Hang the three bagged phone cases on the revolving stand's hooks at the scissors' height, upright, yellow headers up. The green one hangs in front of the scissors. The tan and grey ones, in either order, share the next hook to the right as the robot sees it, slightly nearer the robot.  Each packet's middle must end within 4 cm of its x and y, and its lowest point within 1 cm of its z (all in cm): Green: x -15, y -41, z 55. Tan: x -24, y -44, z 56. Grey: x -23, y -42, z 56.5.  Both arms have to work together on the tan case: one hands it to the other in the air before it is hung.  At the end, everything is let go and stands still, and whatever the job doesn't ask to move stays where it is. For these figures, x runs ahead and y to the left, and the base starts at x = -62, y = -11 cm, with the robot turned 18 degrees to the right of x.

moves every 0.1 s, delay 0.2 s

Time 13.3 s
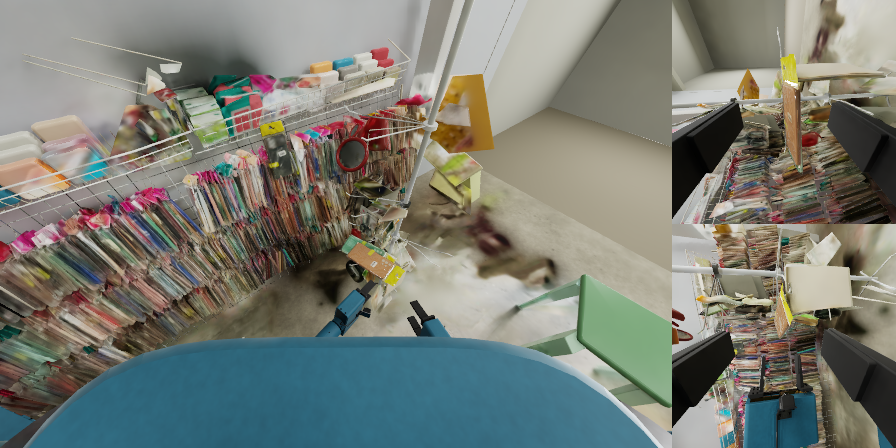C549 R560680314473526593507597475073e651637236 L532688335566513574492599490069e436650226 E500550

L507509508504501495483
L507509508505501495493
L508508507504500494500
L505505505502500497500
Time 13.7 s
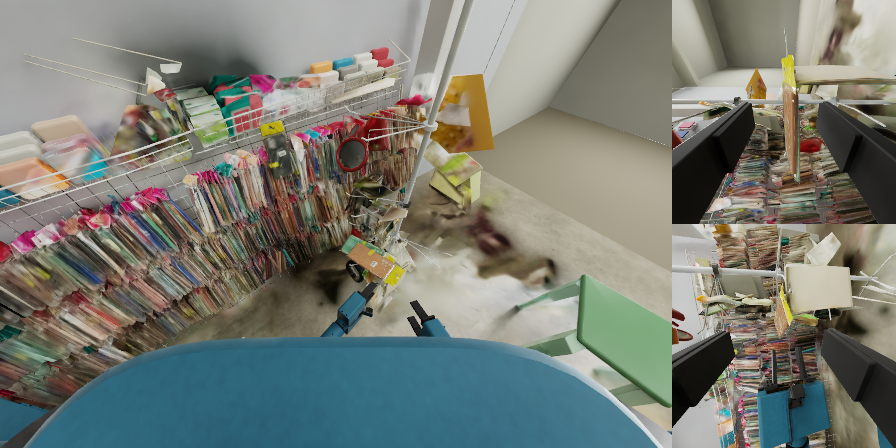C549 R560680314473526593507597475073e651637236 L534692338567502574501600497052e434650240 E500550

L507503506503501498485e508492532
L507505508503500496485e520483547
L508504509503501496494
L509505507503501497500
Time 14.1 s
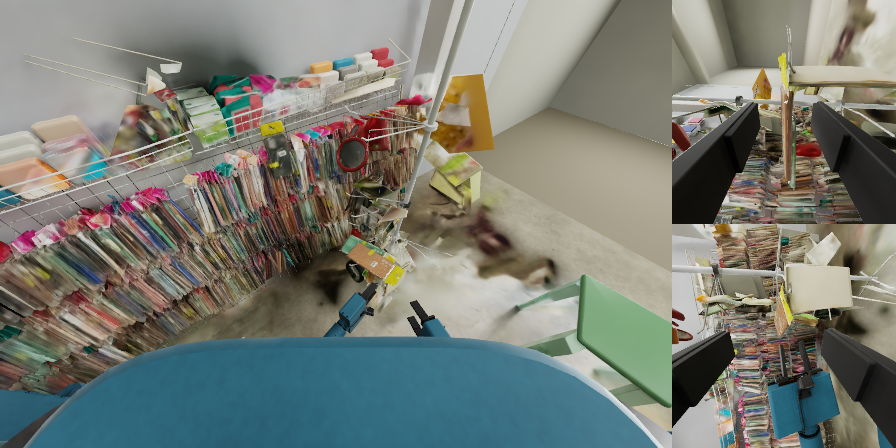C549 R560680314473526593507597475073e651638236 L536696341566495575507600501039e437649253 E500550

R500502500 L507506506503500497500
L506504505
R500497500 L505502505
R500493500 L506499505
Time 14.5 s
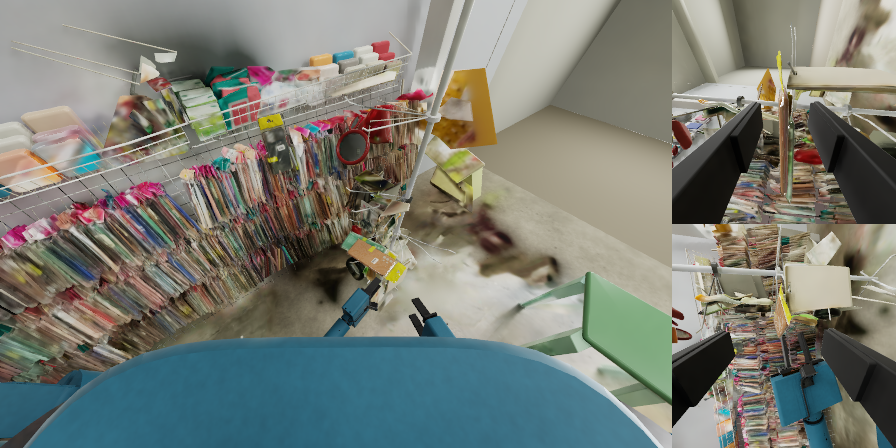C550 R560677314474526593507597475073e651639234 L539692344567490573511599503038e441646264 E500550

R500493500 L505499505e500508503
R500496500 L504501504
R500496500 L503501504
R500496500 L504500503
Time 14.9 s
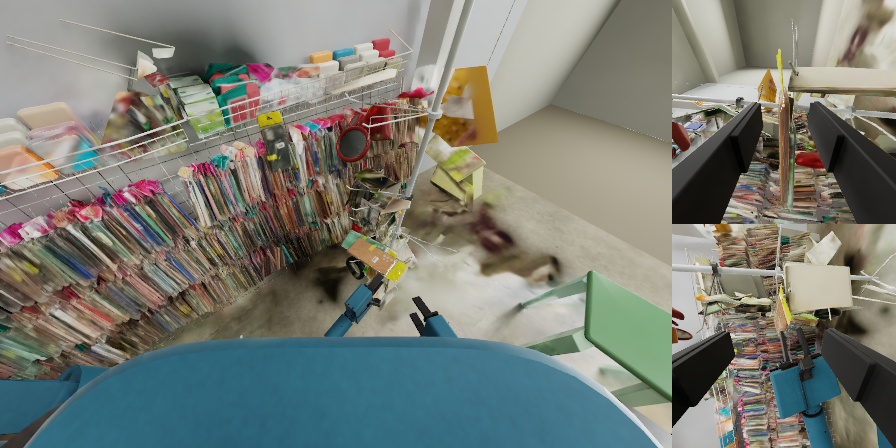C550 R560674314473525593508597476073e653637235 L541689346567490574511599504038e442644266 E500550

R500498500 L503500503501500499500e499510500
L503501503
L502502503
R500497500 L502500502
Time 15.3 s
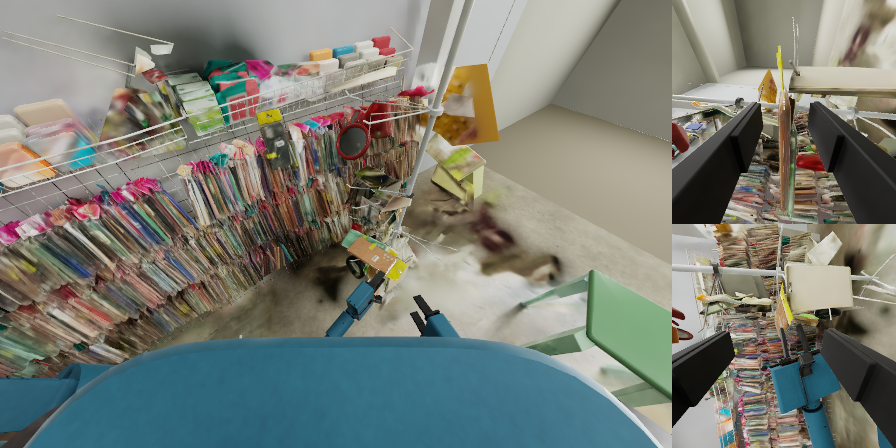C549 R557672316473525593508597476073e651637237 L540687349567489574512599504038e440643269 E500550

L502501502
L502501502
L502500502
L501501502
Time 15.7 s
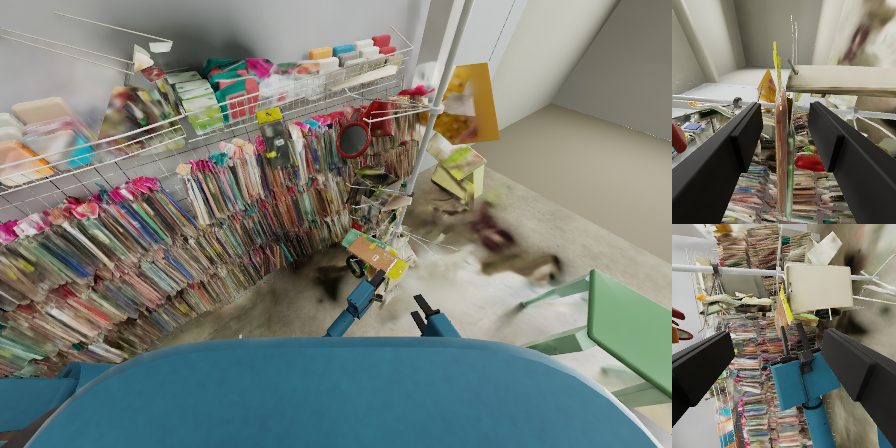C549 R557670316473526593508597476073e651637237 L540686350567489574511599505038e440643270 E500550

L501500502
L502500502
L502500502
L502501501
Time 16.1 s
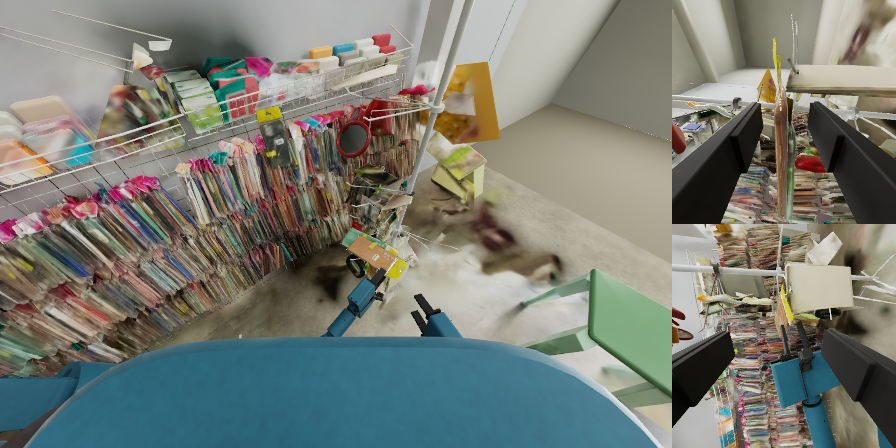C549 R557669316473525593508597476073e651637236 L541685351567489574511599505038e440643270 E500550

L502501501
L501500502
L501501502
hold
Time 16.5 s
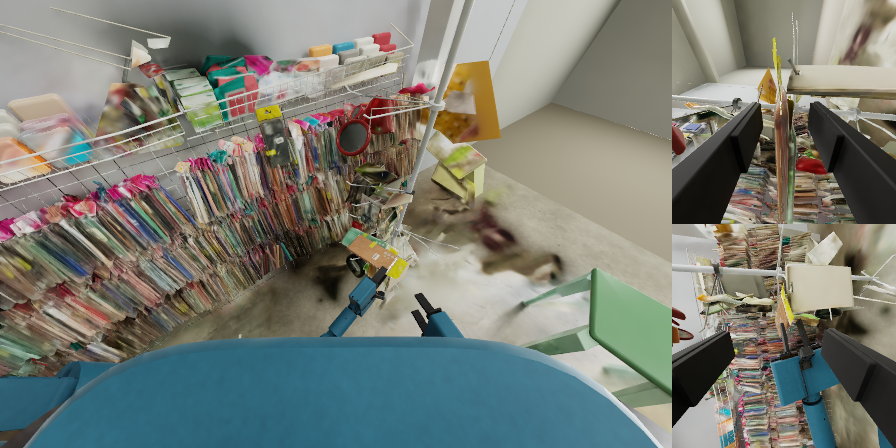C550 R555670317473525593508597476073e649639238 L539686352566489574512599505038e438644270 E500550

L501500501500500499462
L501500500500500499462
L500501500500500500476
L500501500500500500492
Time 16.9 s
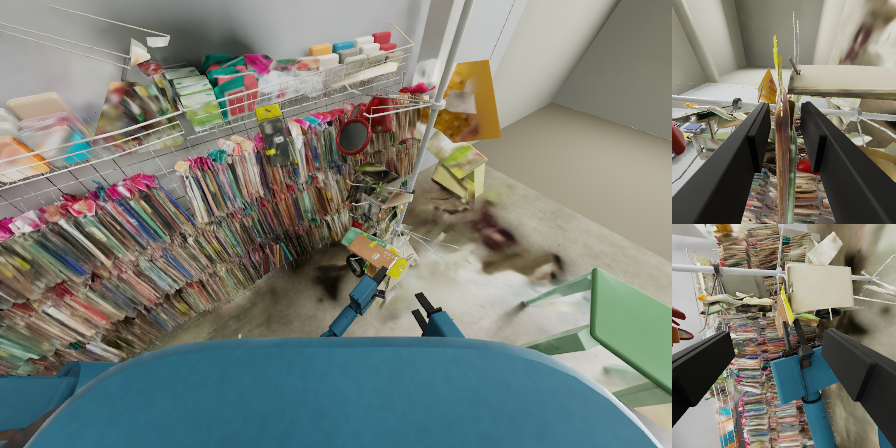C550 R555669317473525593508597476073e649638238 L540685353566488574512599505009e438644271 E500550

L500501500500500500494
L500500500500500500494
L500500500500500500494
hold
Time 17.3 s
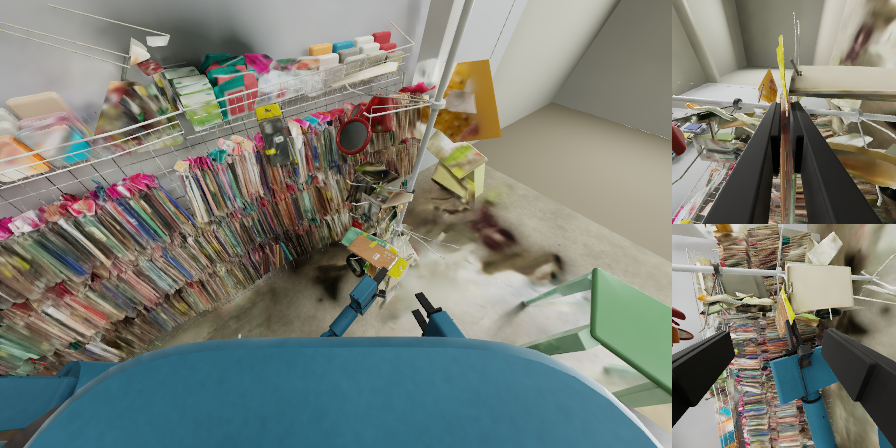C550 R555669317473525593508597476073e649638238 L540684353566488574512599505007e438644271 E500550

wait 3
L498500499
L497499497
R500501499500500501492 L494499494
R500501500500500501492 L491498491e484515477
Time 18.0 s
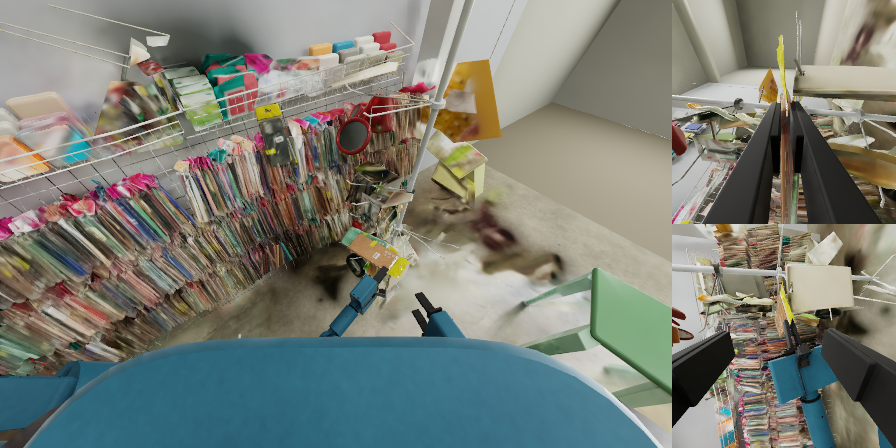C550 R555669317473525593508597476073e649638238 L540682353566488574512599506007e436646269 E500550

L492499492e488514475
R500501500500500500493 L490499493
R500501499500500500493e500501492 L490497491
Re500501491 L491494492
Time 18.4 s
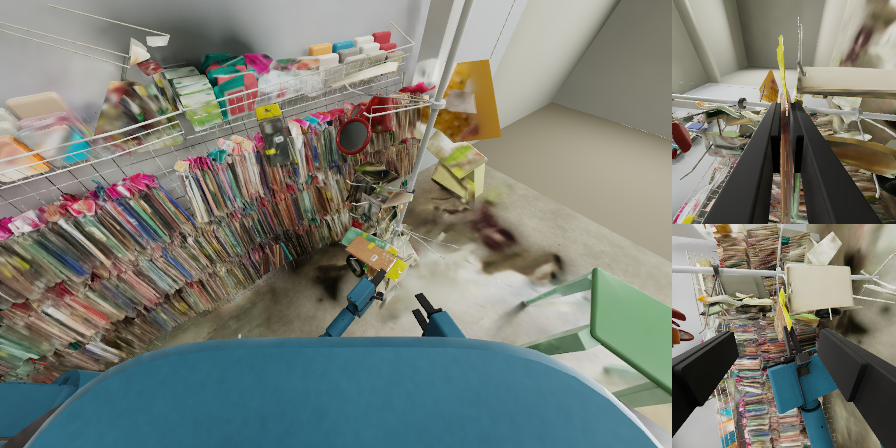C550 R555669317473526593507597475063e650638237 L537681349566488574512599506007e430650262 E500550

L491496491e492509475
L490496491e493508473
L493499495
R500500500500500500493 L495496495
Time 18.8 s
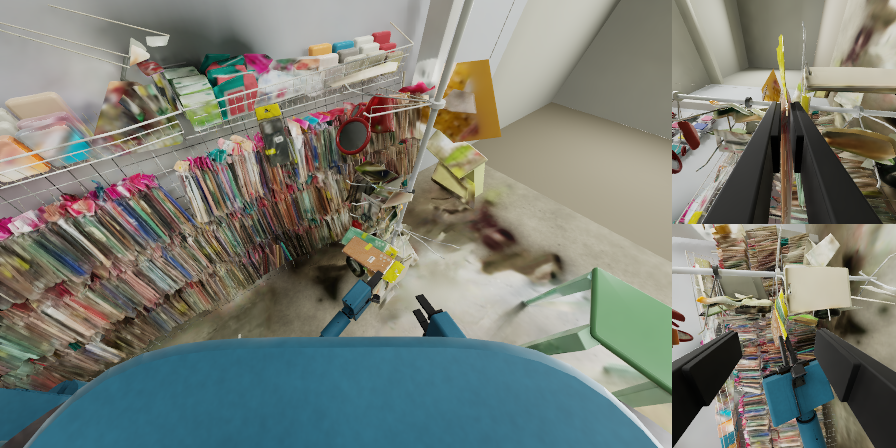C550 R556669317473526593507597475061e650638236 L533679345566488574512599505007e425654254 E500550

R500501500500500500493 L493493495499500500494
L491492495498501499494
Re499501492 L491491495
Re499501491 L491492494499500500494e494504480
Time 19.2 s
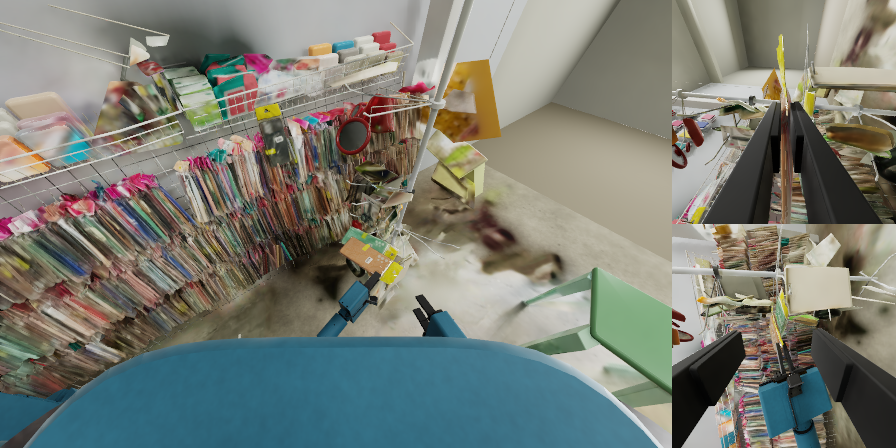C550 R556669317473526593507597475055e650638235 L530676343567488573513599504007e422655248 E500550

L492493495498500500494e496503480
R500500501500499500493 L491494498496501499494
R500500500500499500493 L490492501494502498494
L489491502494502498494
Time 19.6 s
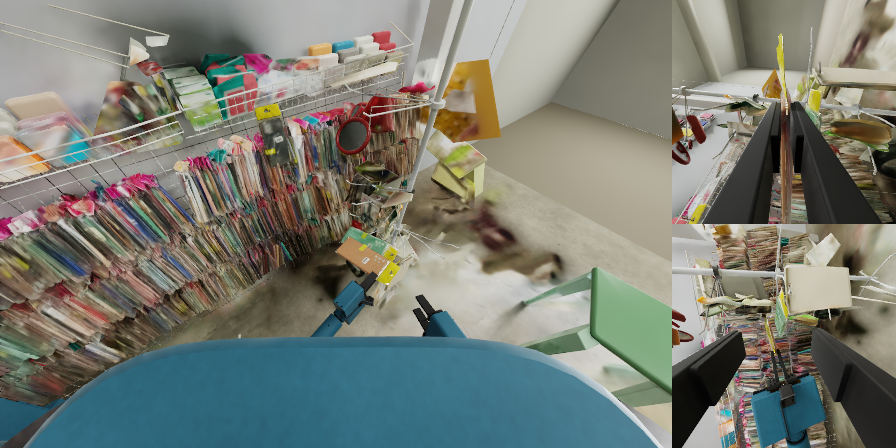C550 R555669317472526593507597475051e649638234 L527672342568491573513599500007e419657241 E500550

L490491502495501498494
Re498502492 L492494502496501499494
R500500501500500500492e498502492 L492494503495502499494
R500501500500501500493 L490492504493502498494
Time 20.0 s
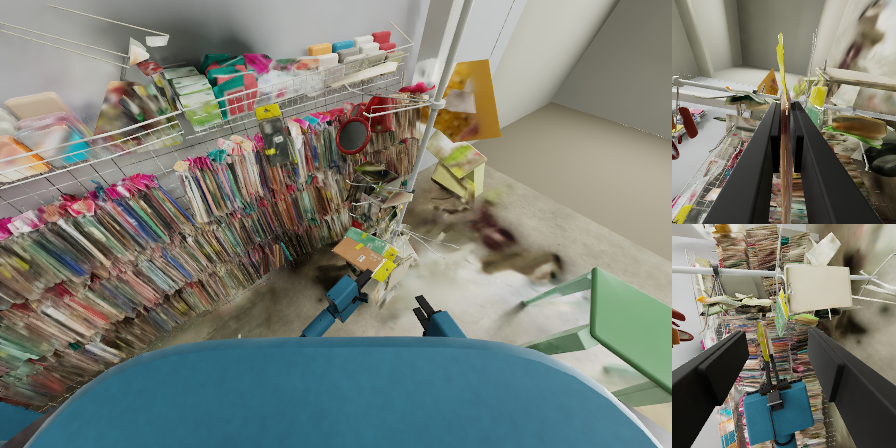C550 R555669317472526592507597475049e650638234 L523669342570495572515598491007e417657235 E500550

L489491505493502498494
L490491505493502498494
L492493504495501498494
L492494504495501498494
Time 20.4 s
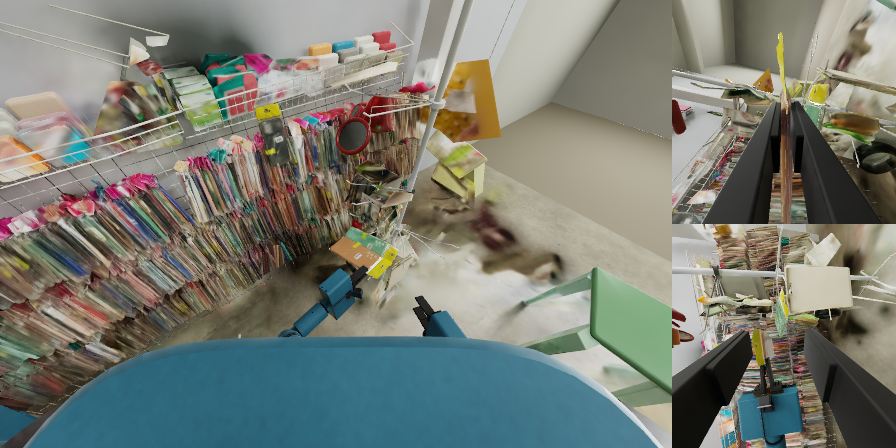C550 R555669317473526593507597475043e649638232 L519666344573501569517596480007e420657230 E500550

L491493504494502498494
L490491505493502498494
Re499500493 L490491505493502498494
Re499500492 L492493504495501498494e497502503
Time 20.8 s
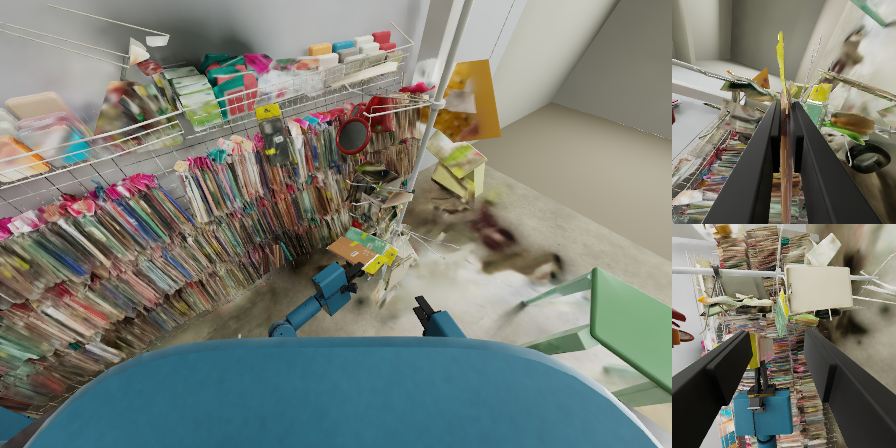C550 R555669317473526593507597475043e649638231 L515663345575506566519593470007e423656227 E500550

L493493504495501498494e491503506
L492492504494502499494
L490491505494502499494
L490491505494502498494e487504512
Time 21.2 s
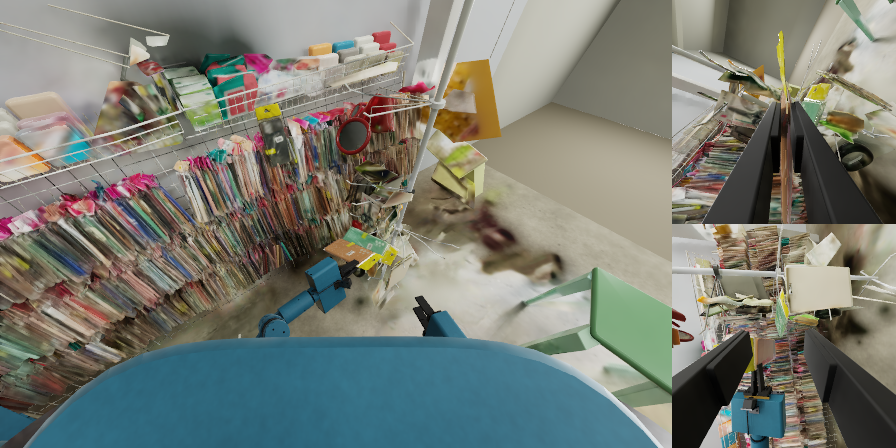C550 R555669317473526593507597475043e649639230 L512660345577510563521589460007e423656228 E500550

L493493504495502498494e481506514
L493494503496502499494
L491493504494502498494
Re499500492 L490491505493503498494e482504517
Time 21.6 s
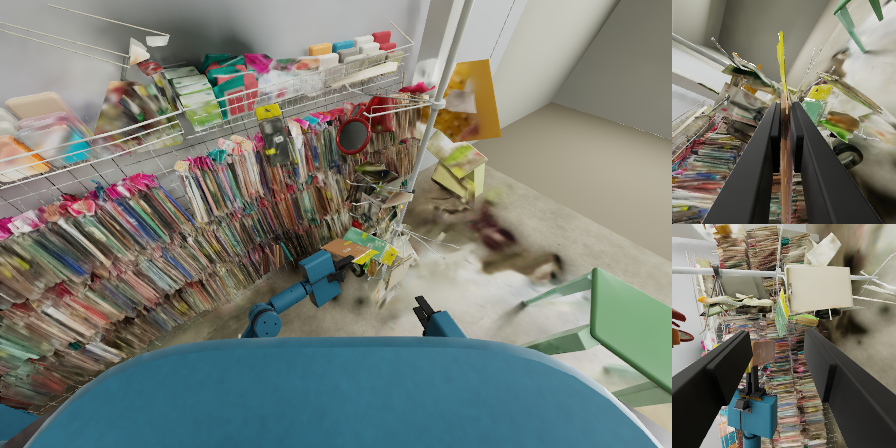C550 R555669317473526593507597475043e648639230 L508657347579513560522585452007e419657233 E500550

Re499500492 L490491505494503499494e477504521
L492494503496502500494
L493494503495501499494
L491492504494502498494e479502519
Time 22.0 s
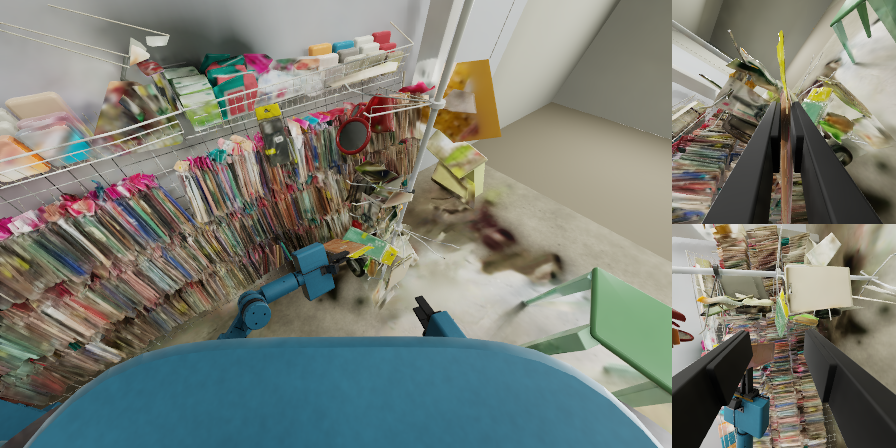C550 R555669317473526593507597475043e648639228 L505653349581517556523579443007e413657239 E500550

L490491505494503498494e472502524
L490492505494503499494
L493493504495501498494
L493493504495501498494e483499516
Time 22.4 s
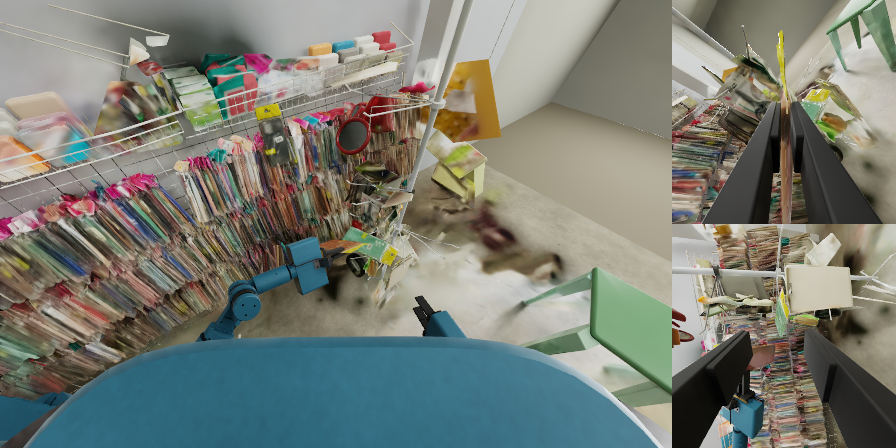C550 R555669317473526593507597475043e648639228 L501649351584520551523572434007e406657246 E500550

Re499500493 L491492504494503499494e477498522
Re499500492 L490492505494503499494
L490491505493502498494
L492493504496502499494
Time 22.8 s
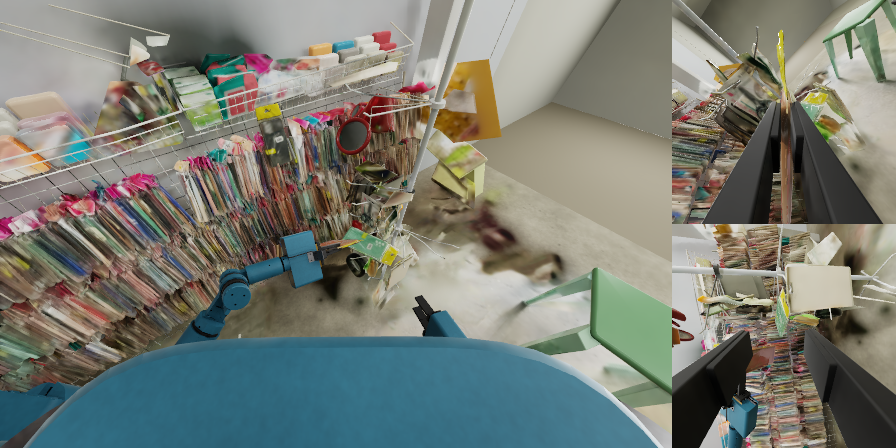C550 R555669317473526593507597475043e648639227 L497646352586522546523564427007e400656253 E500550

L492493504496502499494e484496516
L491492504494502498494
L490491505494502498494
L490491505493502498494
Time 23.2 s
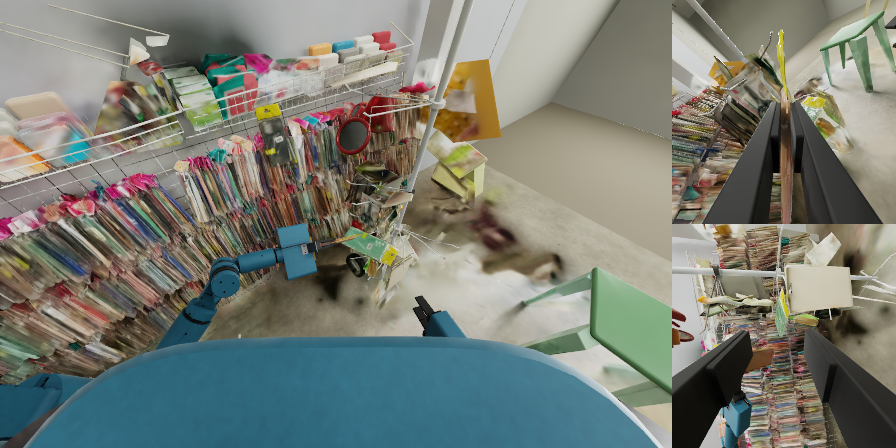C550 R555669317473526593507597475043e648639226 L494643354588523542523557421007e395655260 E500550

L493494504495502499494
Re499500493 L493493504496502499494
Re499500493 L491492504494502498494
L490491505493502498494
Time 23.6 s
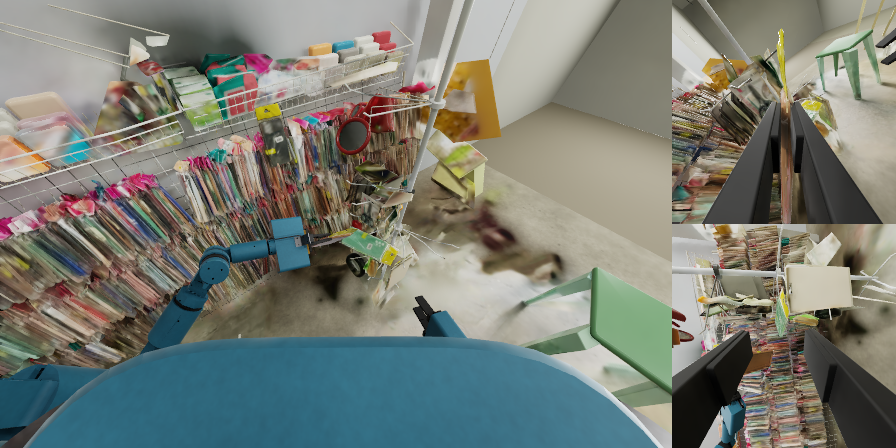C550 R555669317473526593507597475043e648639226 L490639355590524537522549415007e390652267 E500550

L490491505493502499494e482490519
L492493504496502499494e485492515
L492494504496502499494
L491493504493502498494
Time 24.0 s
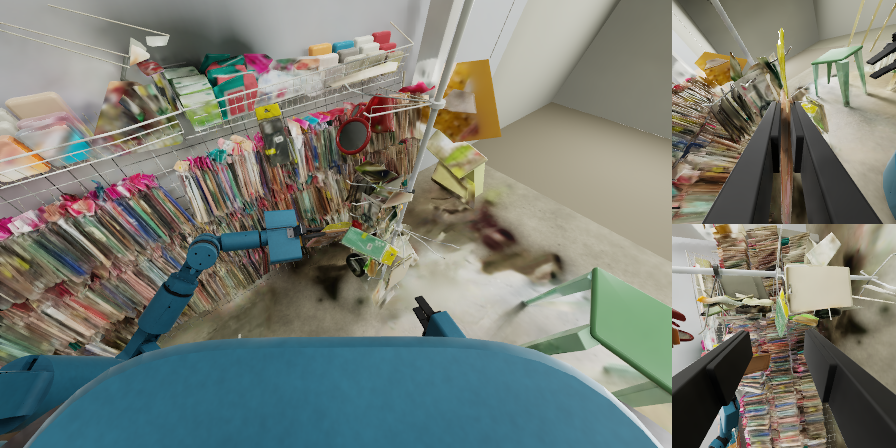C550 R555669317473526593507597475043e647639225 L486635357592525531520540410007e384649273 E500550

L490491505493502498494
L490491505494503498494
Re499500493 L492494504496502499494
Re499500493 L492494505495501499494
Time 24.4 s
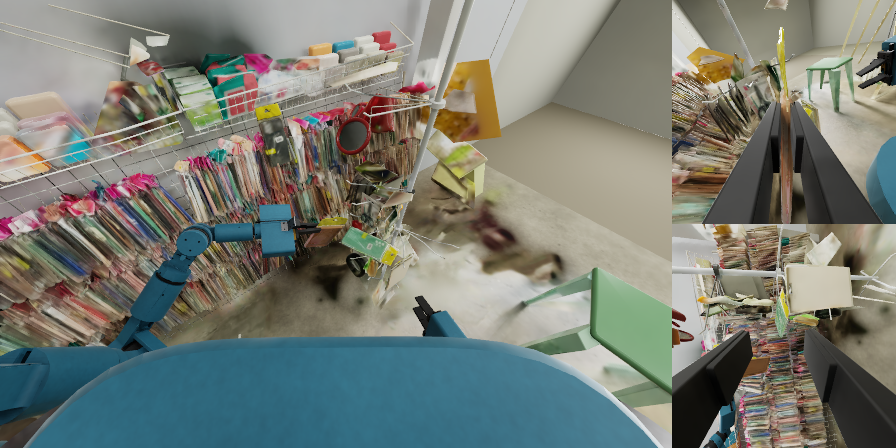C550 R555669317473526593507597475043e647639224 L483631358594524525517529406007e380645278 E500550

L492492504494502498494
L492492504494502498495
L492493504495502499495
L493494504496502499495
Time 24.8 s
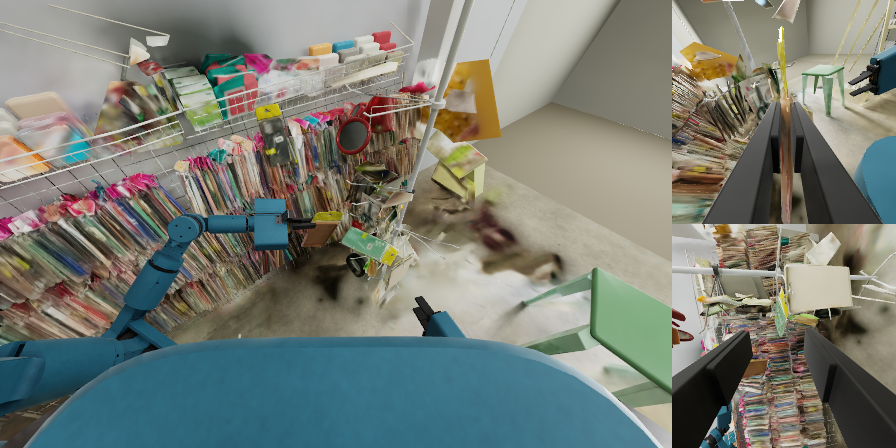C550 R555669317473526593507597475043e647639223 L479628360595524520516520403007e377642283 E500550

L495495503496501499494
L495496502497501499494
L495496502497501499495
L495496503497501499494
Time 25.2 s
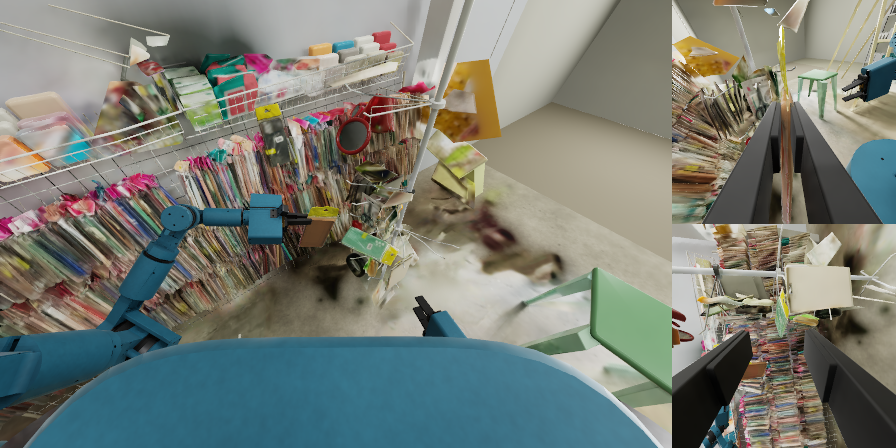C550 R555669317473526593507597475043e647639223 L477626361596523517514514402007e374639286 E500550

Re499500493 L496496502497501499494e493494506
Re498500493 L496497502497501500495e493494506
L496498502498501500494
L497497501498501499494
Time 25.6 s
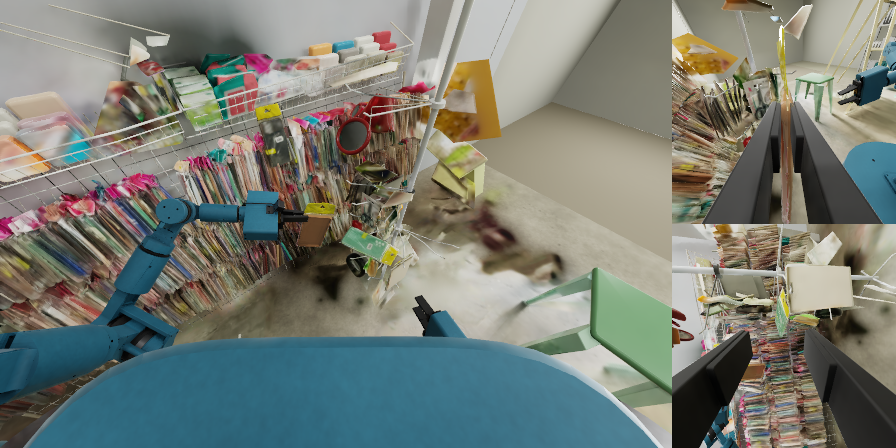C550 R555669317473526593507597475043e646639222 L475624362596523514512509401007e373637288 E500550

L497498501
L498498502498500500494
L498498501
L498499501499501499494
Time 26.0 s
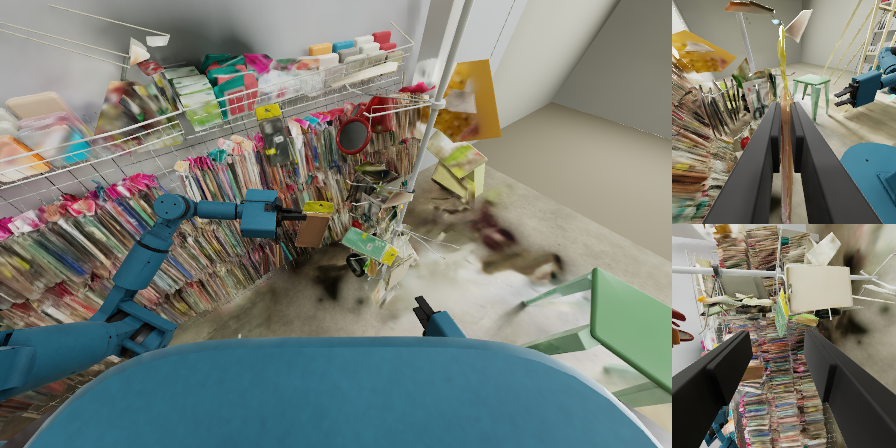C550 R555669317473526593507597475043e646639221 L474623362597523512511506401007e372636290 E500550

L498499501
L498498501499500500494
Re499500494 L498499500
Re499500493 L498499500499501500494
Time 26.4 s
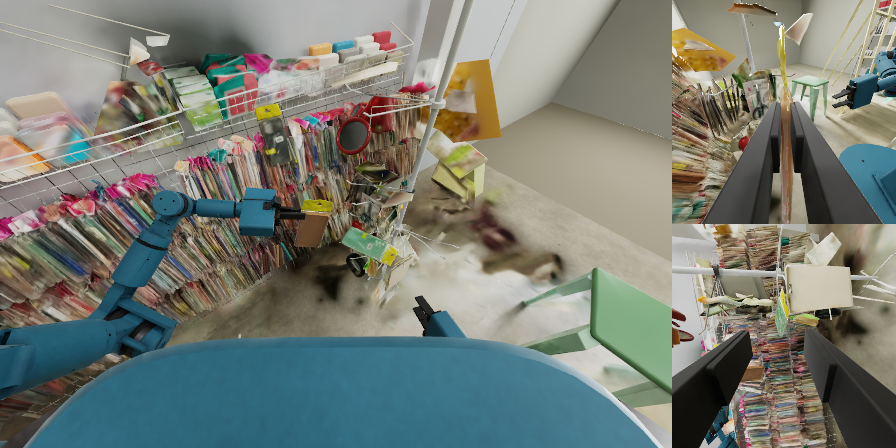C550 R555669317473526593507597475043e646639221 L473623362597522511511504401007e371635291 E500550

L498499501498501499494
L499499501
L499499501
L498499501499500500494
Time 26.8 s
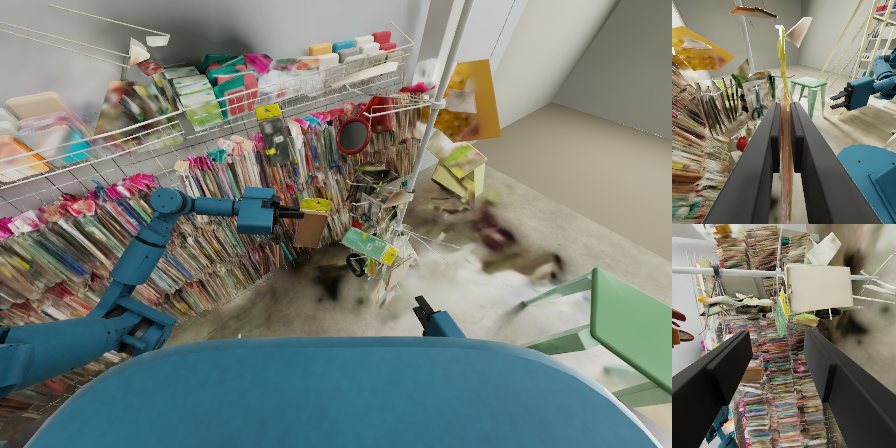C550 R555669317473526593507597475043e646639220 L472622363597521510510502401007e371634291 E500550

L498499500
L498499501499501500494
hold
hold
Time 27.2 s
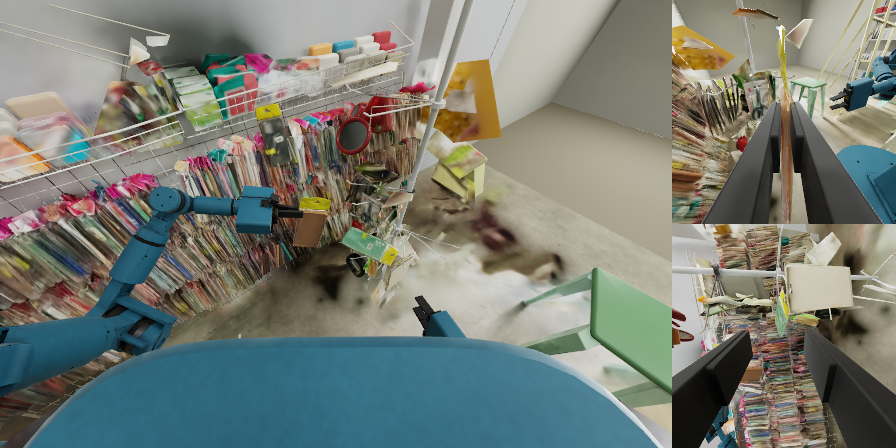C550 R555669317473526593507597475043e646639220 L472621363597521509509500400007e371633292 E500550

hold
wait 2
R499504502e498502502
R494513507499502500500e490509508
R488523515498505501500e477517516
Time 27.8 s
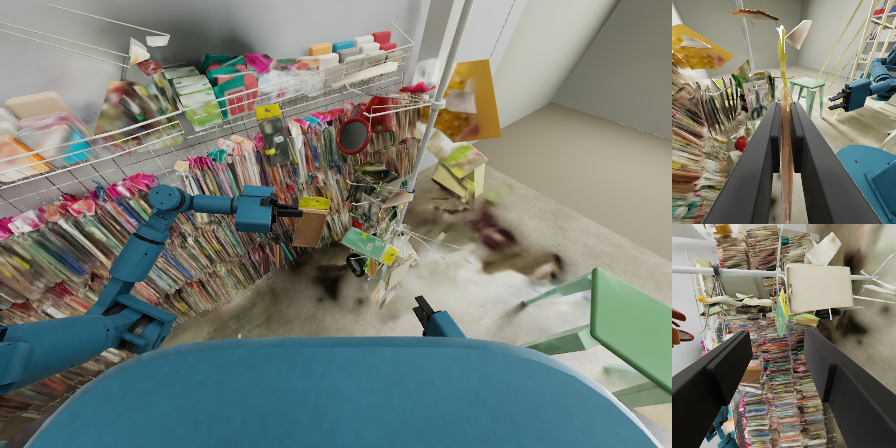C550 R555670317473526593507597475043e643641221 L472621363597521509509500400007e371633292 E500550

R481529522498507502500e466522523
R475531528498508502500e456525531
R468529533499509501500e449524538
R463524537501510500500e442521543
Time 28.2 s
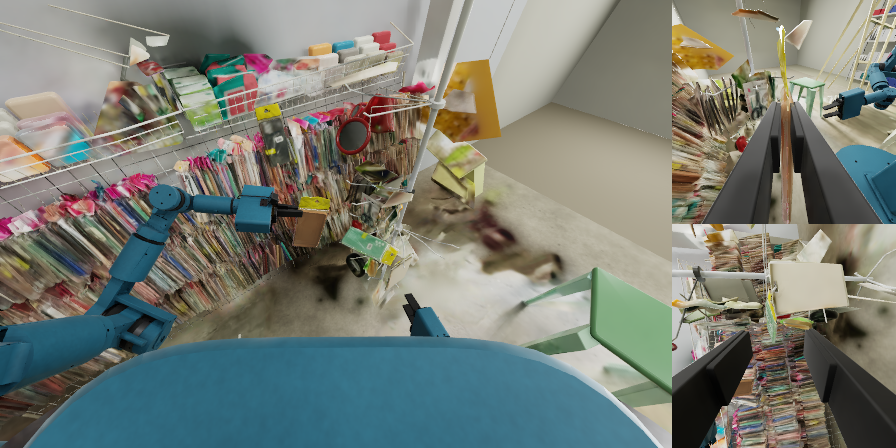C550 R548682326482529594503596472043e630647230 L472621363597521509509500400007e370633292 E500550

R460515540502509500500e438515546
R460504542504509500500e439507547
R461494541506509499500e439501545
R463485538506508499500e442495541
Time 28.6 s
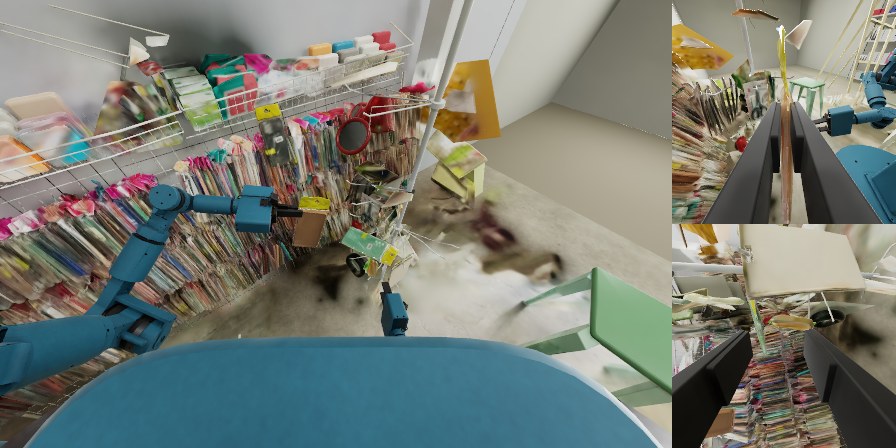C550 R533690343497526597500597474043e606653247 L471621363597521509509500400007e370633292 E500550

R469479534507507499500e450491536
R475477528507506499500e458489529
R481479520505505500500e468491520
R489486511503503500500e482494511
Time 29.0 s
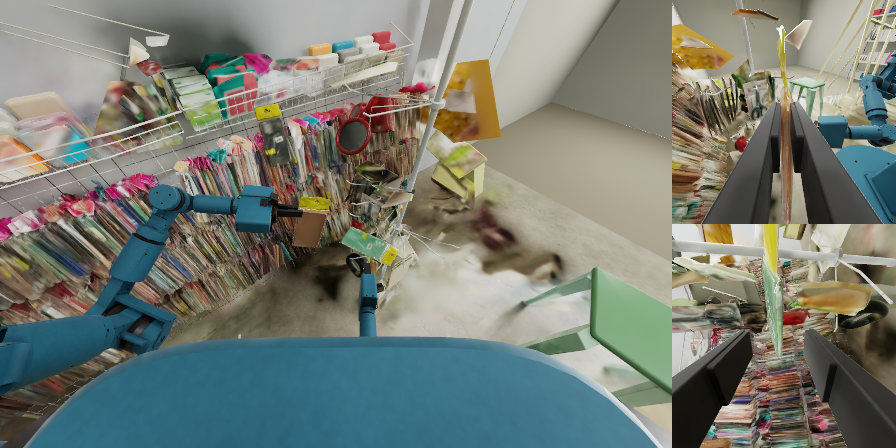C550 R520682357509516598499599484043e585651262 L471621363597521509509500400007e370633292 E500550

R495495504e494498504
R498499501
hold
hold
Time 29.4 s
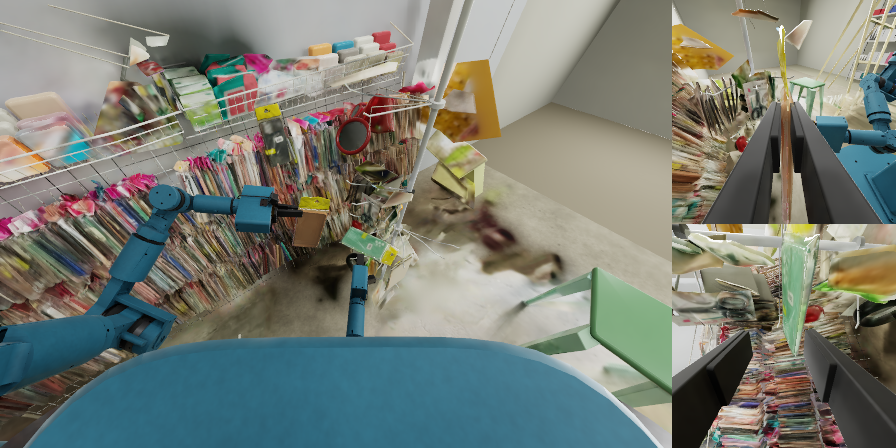C550 R517678360512514598499599486043e577649266 L471621363597521509509500400007e370633292 E500550

hold
R501505504503500498500
R501508507505500497500
R501509508506500496500
R501509509506501495500
R501509509506501495500
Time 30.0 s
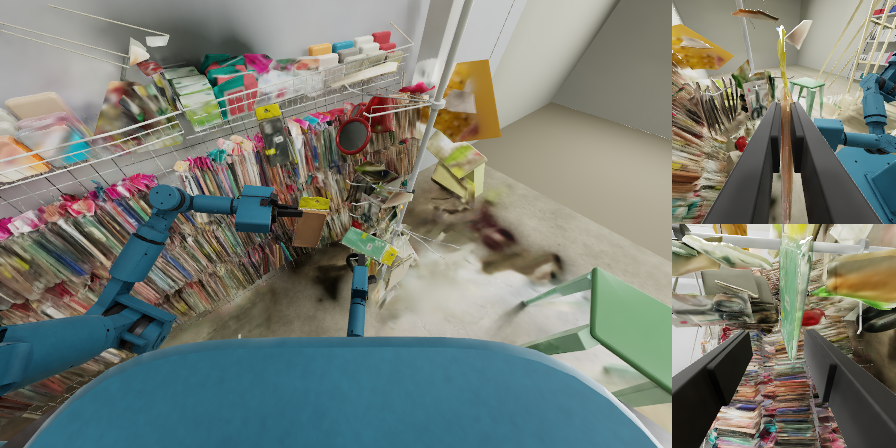C550 R518682362513507599502600493043e574648267 L471621363597521509509500400007e370633292 E500550

R500509509506500496500
R500508510506501496500
R500506510505501496500
R499505508504500496500e467489495
